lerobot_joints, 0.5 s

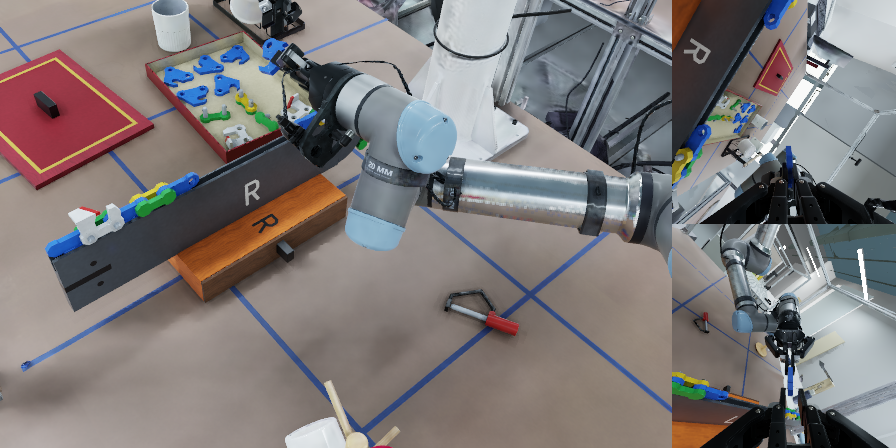R joints 18 -80 116 -12 68 -37, 393 -92 350, 60 77 -21, 56 -21 80, 20. L joints -40 -131 -79 -193 -124 -148, 434 -17 340, -6 -98 -21, 55 -21 81, 8. Camera 936 621 904, -47 -46 -75, -75 66 7
{"right_j1.pos": 17.9, "right_j2.pos": -80.0, "right_j3.pos": 116.3, "right_j4.pos": -12.0, "right_j5.pos": 68.3, "right_j6.pos": -37.4, "right_grip.pos": 23, "left_j1.pos": -40.1, "left_j2.pos": -130.5, "left_j3.pos": -78.9, "left_j4.pos": -192.6, "left_j5.pos": -124.1, "left_j6.pos": -147.6, "left_grip.pos": 9}

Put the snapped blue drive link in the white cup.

{"right_j1.pos": 18.9, "right_j2.pos": -77.6, "right_j3.pos": 114.0, "right_j4.pos": -12.5, "right_j5.pos": 69.1, "right_j6.pos": -36.9, "right_grip.pos": 23, "left_j1.pos": -40.1, "left_j2.pos": -130.5, "left_j3.pos": -79.0, "left_j4.pos": -192.6, "left_j5.pos": -124.2, "left_j6.pos": -147.6, "left_grip.pos": 0}
